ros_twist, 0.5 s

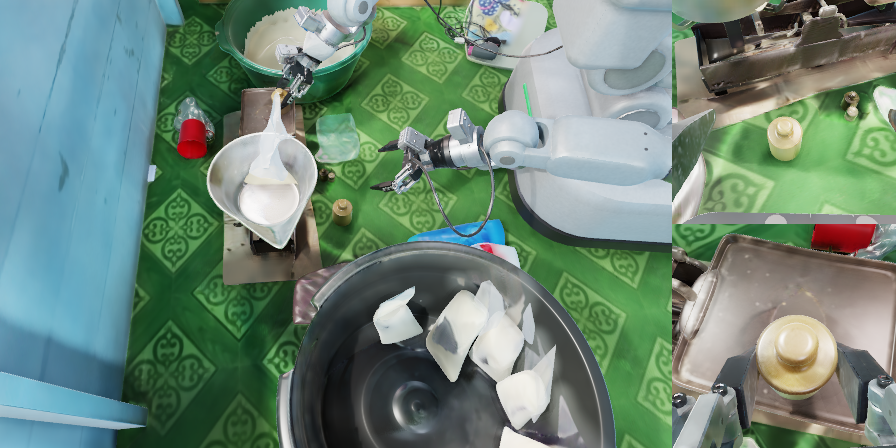R 661 -23 188, 58 24 -78, 40 -92 1, 45. L 418 207 225, 80 -14 -59, -17 -99 0, 101. Camera 483 774 1015, 2 -47 -88, -100 -5 1

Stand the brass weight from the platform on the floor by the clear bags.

right_twist: {linear: {x: -0.128, y: 0.031, z: 0.010}, angular: {x: 0.01, y: -0.01, z: 0.00}}
right_gripper: {position: 0.020}
left_twist: {linear: {x: 0.000, y: 0.000, z: 0.000}, angular: {x: 0.00, y: 0.00, z: 0.00}}
left_gripper: {position: 0.101}
